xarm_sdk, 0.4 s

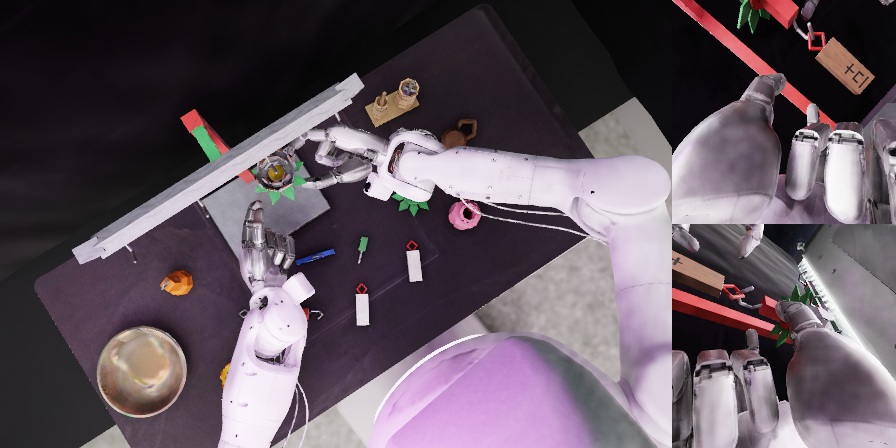R 540 -17 233, 7 100 0, -98 6 18, 36, tips -52 -72 197, -50 -118 197, -27 -77 97, -7 -80 91, 11 -88 81. L 533 78 175, 65 -68 34, 40 -8 -91, 42, tips -51 71 195, -51 122 196, -27 77 97, -6 80 92, 12 87 83. Camera 379 24 1045, 6 -5 -100, -58 -81 0
right.set_servo_cartesian([540.2, -17.2, 233.3, 89.9, 79.4, 176.2])
right.set_gripper_position(326)
right.move_thumb(-52.4, -71.6, 196.6)
right.move_index(-49.9, -117.7, 197.4)
right.move_middle(-27.1, -77.3, 96.5)
right.move_ring(-6.6, -79.8, 90.9)
right.move_little(11.0, -87.8, 80.8)
left.set_servo_cartesian([533.1, 78.1, 174.7, -69.4, 12.6, -131.7])
left.set_gripper_position(365)
left.move_thumb(-51.1, 70.5, 194.9)
left.move_index(-51.1, 122.1, 195.8)
left.move_middle(-27.2, 77.1, 97.1)
left.move_ring(-6.5, 80.3, 92.2)
left.move_little(12.0, 87.4, 83.2)

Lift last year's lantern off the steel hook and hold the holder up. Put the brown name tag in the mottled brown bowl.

right.set_servo_cartesian([539.4, -16.9, 232.1, 90.2, 79.5, 176.6])
right.set_gripper_position(327)
left.set_servo_cartesian([524.8, 73.8, 174.6, -66.8, -3.8, -130.5])
left.set_gripper_position(364)
